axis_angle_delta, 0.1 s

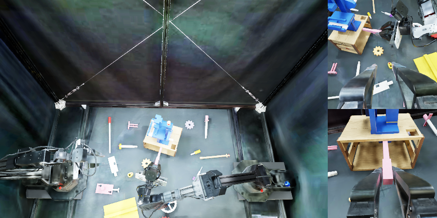R 77 20 85, 93 -26 -25, -27 -96 -1, 13. L 35 250 263, 9 -83 -54, -99 -6 -9, 23. Camera -214 21 1231, 45 -3 -89, 0 -100 3

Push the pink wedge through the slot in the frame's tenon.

right position: 0.3 -0.1 0.0; rotation: -0.26 -0.60 -0.76 0.4; gripper: 0.0
left position: 0.0 0.0 0.0; rotation: 0.65 -0.75 -0.13 0.1; gripper: 2.3
